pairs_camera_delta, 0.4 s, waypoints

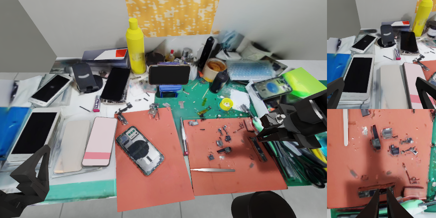R 271 78 382, -34 49 80, -7 -86 50, 10. L -268 80 251, -10 -62 78, 99 -3 11, 99. Camera 422, 7 -52 -85

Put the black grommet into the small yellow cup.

R: position x=-6 y=-44 z=+31 rotation rx=-1.5 ry=+12.1 rz=+22.0 grip=-5
